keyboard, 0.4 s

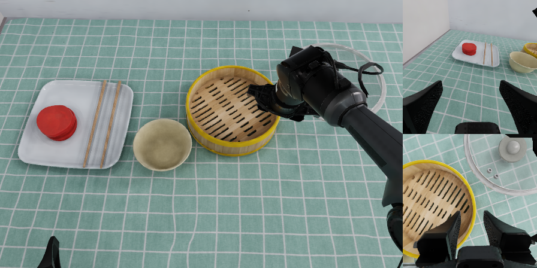R 168 582 383, 10 93 34, 94 2 -35, 40. L -299 564 88, -11 37 92, 98 -9 16, 100. Camera 683, 0 88 48, 100 0 0

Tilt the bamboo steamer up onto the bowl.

R> d1
